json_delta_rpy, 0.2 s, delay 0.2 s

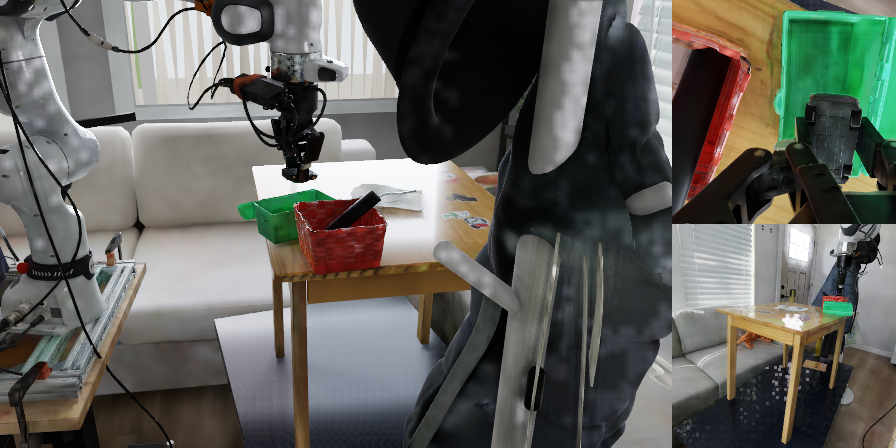R 488 -123 119, -1 2 -100, -53 85 3, 34. Camera 484 -1229 472, 6 92 -38, 100 -7 0

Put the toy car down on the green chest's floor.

{"arm": {"position": {"x": 0.6, "y": -0.9, "z": -16.4}, "rotation": {"roll": 0.0, "pitch": -0.1, "yaw": 0.1}, "grip": 0.00}}
